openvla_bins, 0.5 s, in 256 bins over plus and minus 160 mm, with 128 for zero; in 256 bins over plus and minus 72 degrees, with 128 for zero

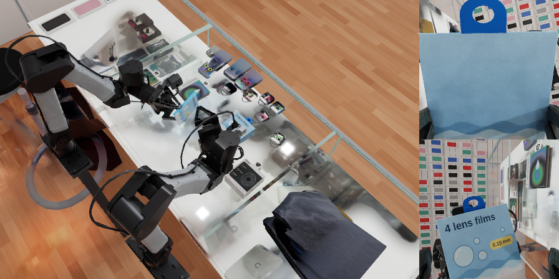R -21 -56 1094, -30 -71 63, 10 63 77, 98. L -92 -87 1121, 85 47 -24, -8 -33 -94, 92. Camera 1099, 0 -51 -86

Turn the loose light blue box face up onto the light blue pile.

122 123 131 128 126 126 255 126 125 126 122 128 131 208
